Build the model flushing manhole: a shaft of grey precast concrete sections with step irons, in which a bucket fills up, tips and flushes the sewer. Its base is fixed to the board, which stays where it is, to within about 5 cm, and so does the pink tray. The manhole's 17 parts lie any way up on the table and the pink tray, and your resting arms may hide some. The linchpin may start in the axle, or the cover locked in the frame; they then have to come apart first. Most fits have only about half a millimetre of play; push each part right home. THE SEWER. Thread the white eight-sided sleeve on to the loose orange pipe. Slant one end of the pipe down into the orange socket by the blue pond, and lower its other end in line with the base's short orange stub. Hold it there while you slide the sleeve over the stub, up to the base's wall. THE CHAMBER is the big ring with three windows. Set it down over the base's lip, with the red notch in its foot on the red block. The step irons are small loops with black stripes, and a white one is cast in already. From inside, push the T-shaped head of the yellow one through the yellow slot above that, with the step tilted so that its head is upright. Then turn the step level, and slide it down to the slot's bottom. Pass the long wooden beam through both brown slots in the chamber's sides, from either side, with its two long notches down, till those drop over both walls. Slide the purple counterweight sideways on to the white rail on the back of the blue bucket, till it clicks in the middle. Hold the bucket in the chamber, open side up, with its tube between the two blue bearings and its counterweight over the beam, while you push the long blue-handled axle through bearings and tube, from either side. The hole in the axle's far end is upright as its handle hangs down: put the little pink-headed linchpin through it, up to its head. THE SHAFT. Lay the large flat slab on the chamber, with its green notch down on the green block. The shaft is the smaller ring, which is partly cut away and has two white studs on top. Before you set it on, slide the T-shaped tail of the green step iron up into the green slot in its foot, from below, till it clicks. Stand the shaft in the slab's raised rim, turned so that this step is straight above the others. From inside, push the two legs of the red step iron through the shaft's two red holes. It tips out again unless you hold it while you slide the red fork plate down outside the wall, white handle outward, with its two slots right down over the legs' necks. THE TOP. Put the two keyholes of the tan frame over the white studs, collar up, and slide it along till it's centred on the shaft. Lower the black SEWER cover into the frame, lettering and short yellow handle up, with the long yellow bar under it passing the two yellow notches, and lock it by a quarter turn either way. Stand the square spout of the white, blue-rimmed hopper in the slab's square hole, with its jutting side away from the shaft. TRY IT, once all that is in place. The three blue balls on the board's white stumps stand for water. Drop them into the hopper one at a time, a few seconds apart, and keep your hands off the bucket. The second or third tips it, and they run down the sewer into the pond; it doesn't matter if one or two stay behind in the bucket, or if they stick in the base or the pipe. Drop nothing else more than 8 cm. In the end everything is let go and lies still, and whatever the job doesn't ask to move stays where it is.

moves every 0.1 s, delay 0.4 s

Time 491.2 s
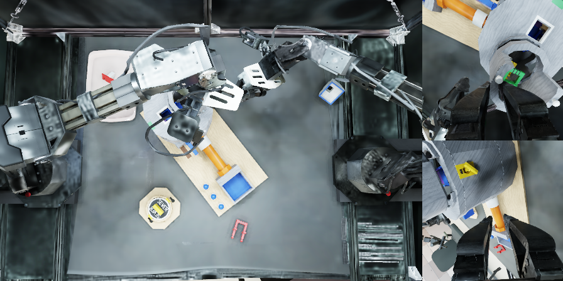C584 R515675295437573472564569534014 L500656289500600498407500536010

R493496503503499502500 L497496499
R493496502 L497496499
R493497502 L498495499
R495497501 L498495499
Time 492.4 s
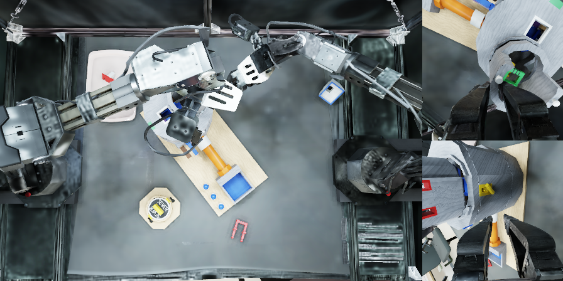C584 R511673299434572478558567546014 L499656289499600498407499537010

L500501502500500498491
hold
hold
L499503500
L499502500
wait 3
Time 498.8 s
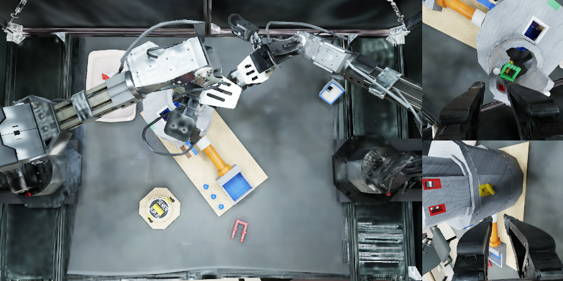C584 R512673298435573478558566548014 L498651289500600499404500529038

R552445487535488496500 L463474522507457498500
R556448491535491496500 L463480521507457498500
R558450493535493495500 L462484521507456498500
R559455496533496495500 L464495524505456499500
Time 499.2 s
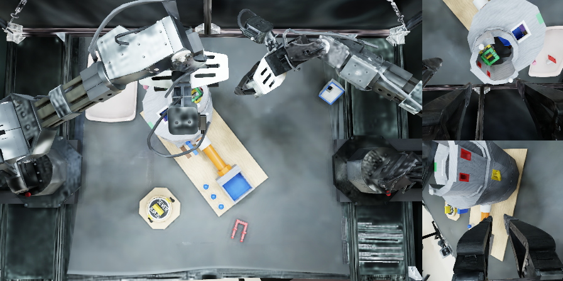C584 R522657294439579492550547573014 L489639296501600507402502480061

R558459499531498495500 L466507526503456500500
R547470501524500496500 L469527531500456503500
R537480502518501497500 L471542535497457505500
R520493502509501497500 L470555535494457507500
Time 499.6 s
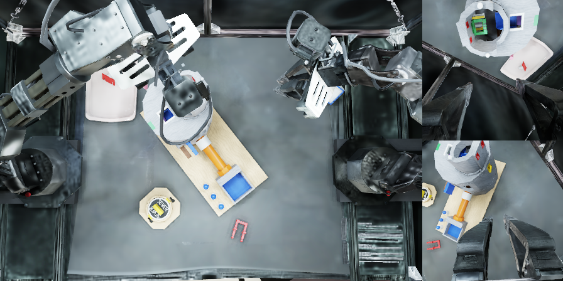C584 R544635292441577524542504591014 L475632303498599514433509427061

R508502502503501497500 L469566534492458509500
R501508502 L466570531492459510500
R499508502 L464570527492459511500
R499508502 L460569521492458512500
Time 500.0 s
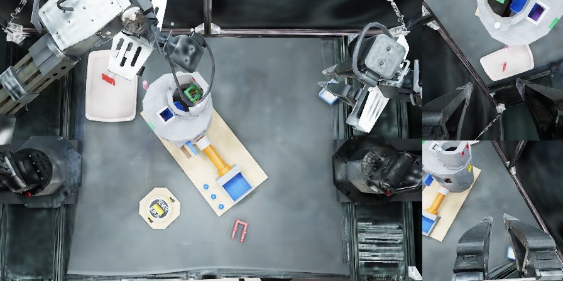C584 R556626292442571540542485589014 L466642312489599509474506404061

R498507502 L458568517492458512500
R498506502 L454567511492459513500
R499505501 L452565507492458514500
R499502501 L453563499492461514500
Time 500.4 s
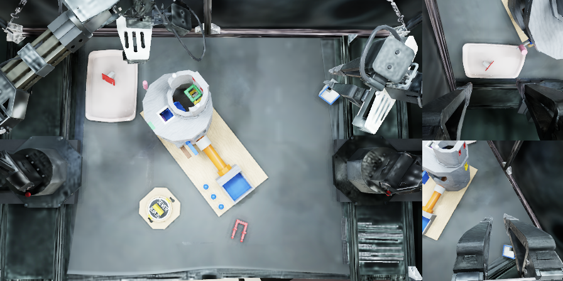C584 R556626292443572540542483589014 L452667322478597489533496406061

L454561494492464514500
L463550490493473511500
L471541489495481508500
L483525491497491505500
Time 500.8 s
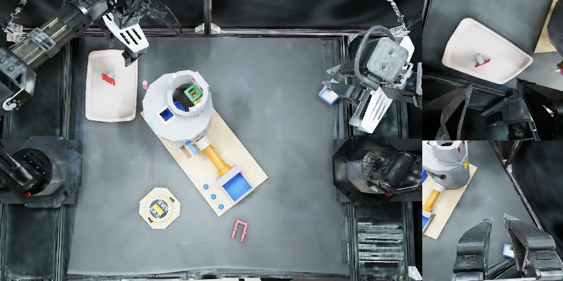C584 R556627293444573540542483589014 L439685324475592471572497430061

L491514494497496503500
L494508496497499502500
L494507497498499502500
L494506498
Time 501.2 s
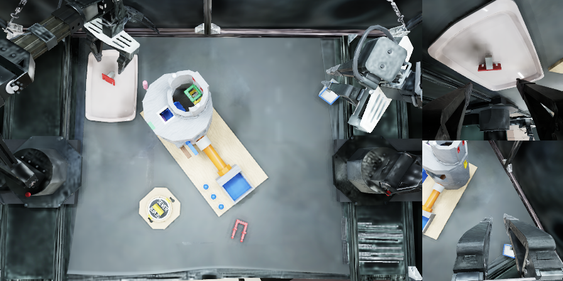C584 R556627293444573540542483589014 L429698322476588460587502452061

L494506498
L495505498
L497503499
hold
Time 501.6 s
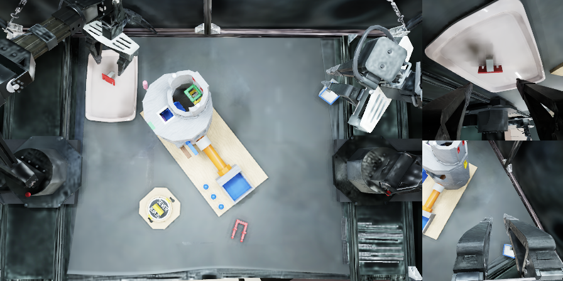C584 R556627293444573540542483589014 L429699321475588458588502452061

hold
hold
hold
L498505497
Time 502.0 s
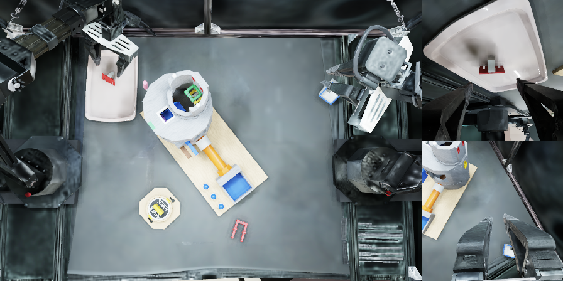C584 R556627293444573540542483589014 L428700321475587457588502453061

L496510495
L496513494
L496512495
L496511495499500500500
L497509496
L498506497
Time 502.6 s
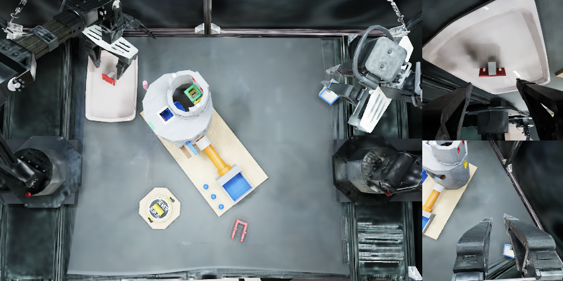C584 R556627293444573540542483589014 L427703319475587457588502453061

L498505497
L498506497
L498507497
L498507496
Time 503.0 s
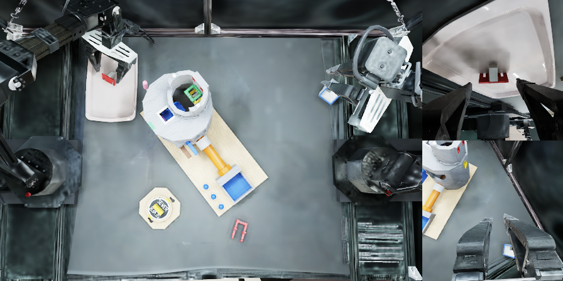C584 R556627293444573540542483589014 L426706318475587457588502453061

L498505497
L499503499
hold
hold
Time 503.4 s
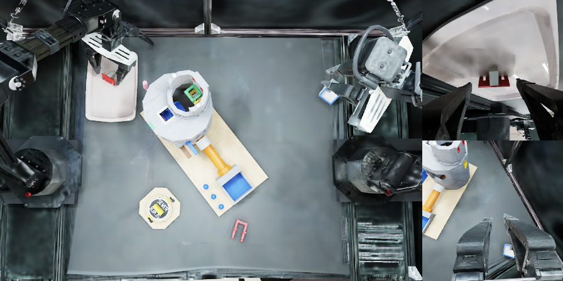C584 R556627293444573540542483589014 L425708317475587457588502453061

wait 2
L500500500500500499460
L500500499500500499460
L500500500500500500460
L500499500500500500460
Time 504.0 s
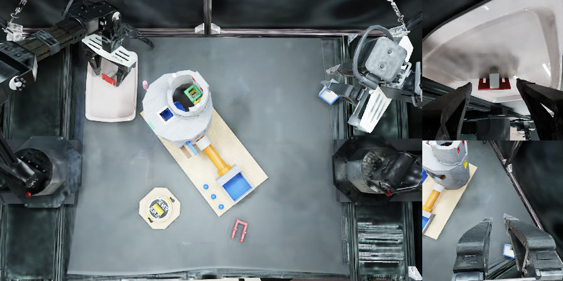C584 R556627293444573540542483589014 L425709316475587457588502453061

L500499500500501500460
L501500500500501500460
hold
hold
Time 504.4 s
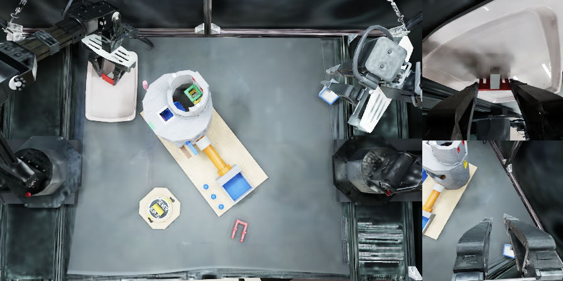C584 R556627293444573540542483589014 L425709316475587457588502453042

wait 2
L501496500
L502491500
L513480506505499497490
L525468512511498494490
L547466519520495489490
L565470524526492486490
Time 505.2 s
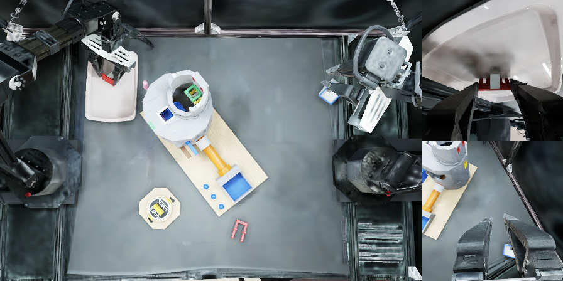C584 R556627293444573540542483589014 L425708316474586456588502453042

L575469524527491482490
L577466522525491480490
L575460518523490478490
L574456515521490477490
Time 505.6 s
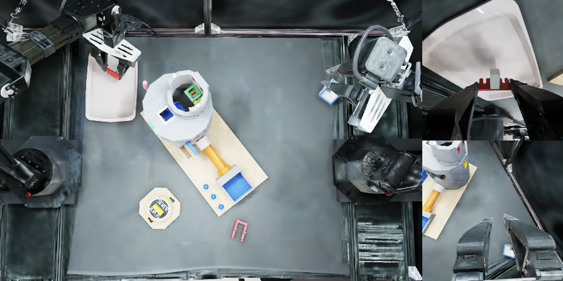C584 R556627293444573540542483589014 L437701321484594471591502458042

L572449511518490476490
L571446507516491476490
L568441502515491475490
L565438499513492474490
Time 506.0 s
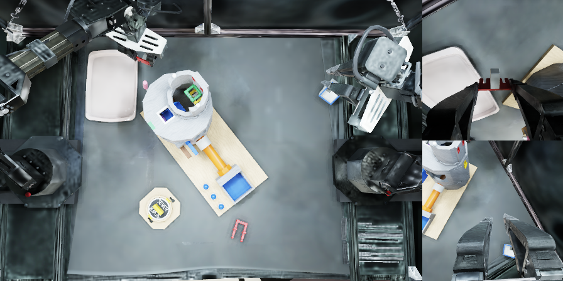C584 R556627293444573540542483589014 L462691327508600496595492469042

R496507495493502501500 L559436495511493474490
R491514490486504502500 L555436493509493475490
R485525481474509503500 L552432488508494475490
R481532473465512503500 L550429484506495474490
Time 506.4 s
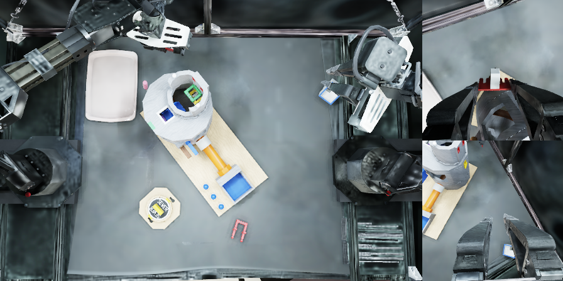C584 R556627293444573540542483589014 L484676327533593514593471477042

R479536467459514501500 L545433470502499476490
R478535465457515500500 L539439458499502479490
R480530463457515499510 L527458440494508488490
R481525462457516498510 L516474429491513495490
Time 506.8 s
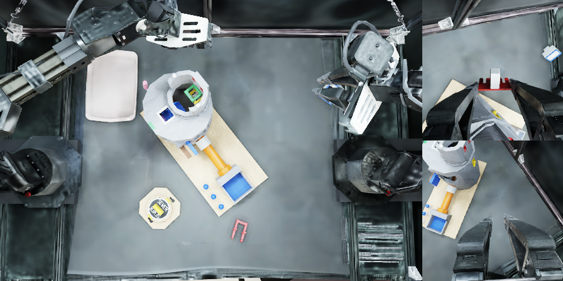C584 R551634287444579525552510585014 L502658323554580524584449481042

R482520464457517495506 L506485423489517500490
R483517465457517494500 L500490421488518502490
R483512466458516493500 L495490421488519502490
R484508467458516492500 L492489420488520502490
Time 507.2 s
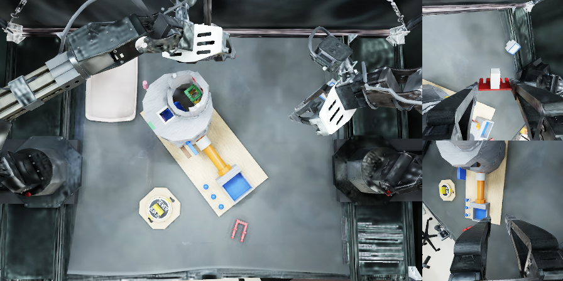C584 R543644274446584492568548555023 L512646305567573514574436480042

R484503470458516490500 L488488421488520502490
R484501473458516489500 L485487422488521502490
R484497476458515488500 L481485425489521502490
R484494480458515487500 L478484429489520501490
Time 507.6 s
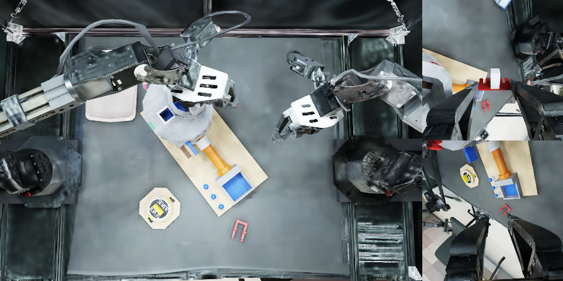C584 R536648263448577462581558507024 L511645277563576488572436473042

R484491484458514486500 L480485443491516500490
R484489488458514486500 L484487457493513500490
R484487492458513486500 L491491476496507500490
R484486496458513485500 L496494489498503499490
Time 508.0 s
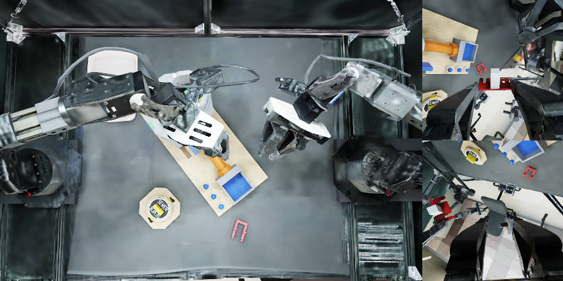C584 R529648254449559437586536464024 L505642251554575462567435465042

R483485501458512485500 L499495496
R482485504458511485500 L500495498
R480485505458509486500 L501494498
R478484505459509486500 L501494498
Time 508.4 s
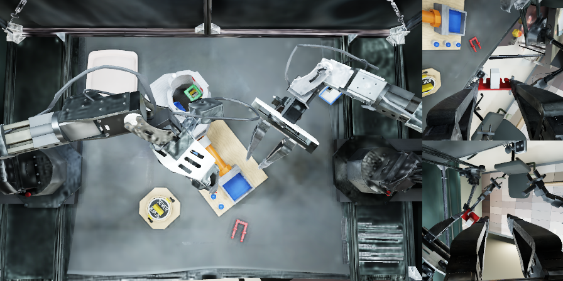C584 R522645251445533423580493440024 L501640241548574452564433462042

R478486499466506489500 L501495499
R478488492474504492500 L501496500
R487491491485502497500 L501497500
R496493495493501500500
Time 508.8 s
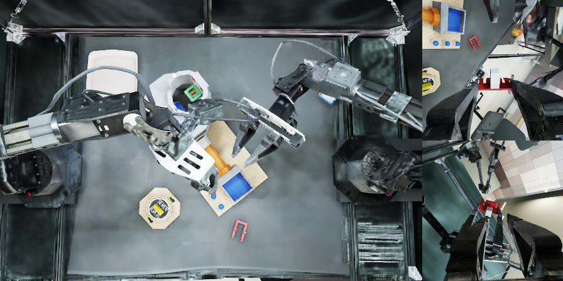C584 R514641254438506422564447445024 L501640240548573452564433462042

R502494499497500501500
R503496500
R503495500
R503495500
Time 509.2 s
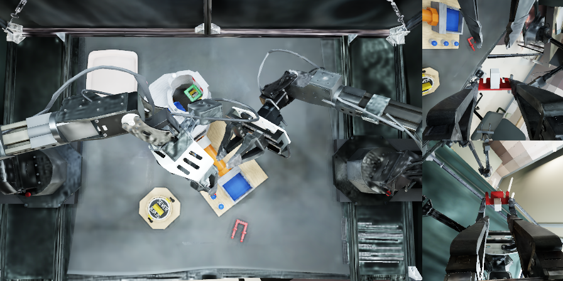C584 R507639252435494424558432456024 L501639240549573452563432462042

R503496500
R503497500
R502497500
R502496500
R501497500
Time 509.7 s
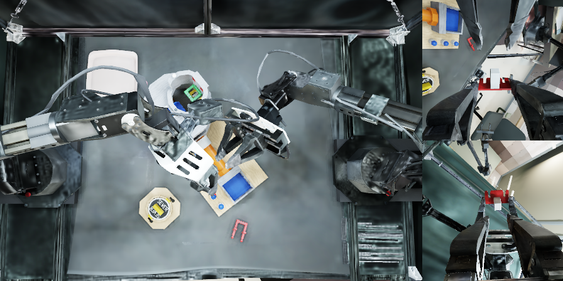C584 R508639252435493424558431457024 L501639240549573452563432462042

hold
hold
hold
hold
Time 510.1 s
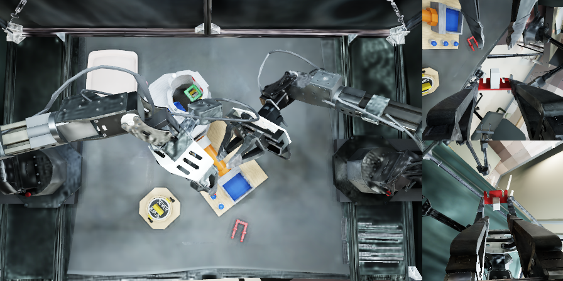C584 R508638252435492424558431457024 L501639240549573452563432462042

R497500496500501501500
R493500492499502501500
R490500487
R490500484
R491500486
R492499489500500501500
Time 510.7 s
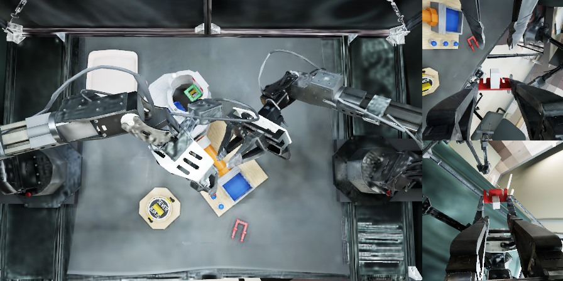C584 R507638252434491426558431456024 L501639240549573452563432462042

R495500493
R495500493
R494500493
R493499491
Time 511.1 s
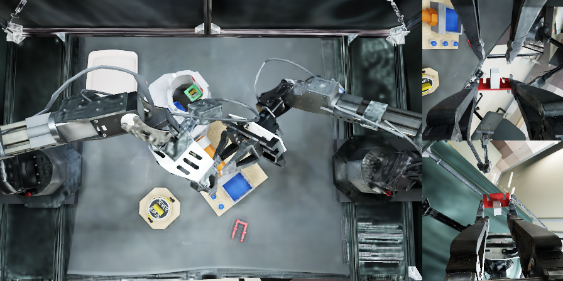C584 R505638248433491426557431457024 L501639240549573452563432462042

R493500491
R494499493
R495499496
R496499498
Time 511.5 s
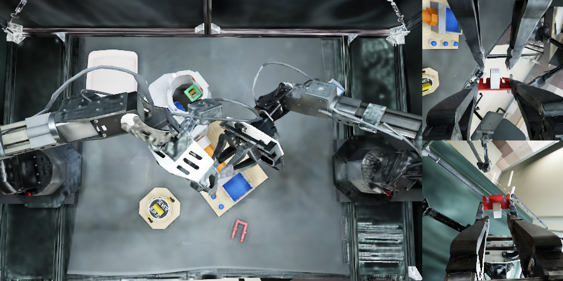C584 R503637246433490427557430457024 L501639240549573452563432462042

R496500498
R497500498
R497500497
R498500499
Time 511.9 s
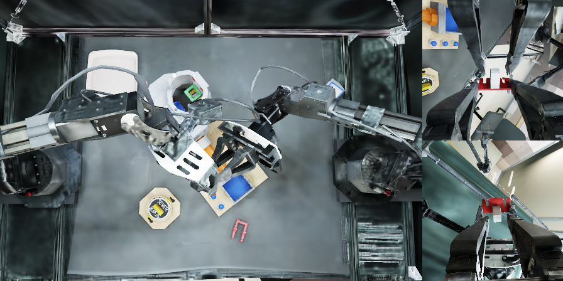C584 R503637245433490427557430457024 L501639240549573452563432462042

hold
hold
hold
hold
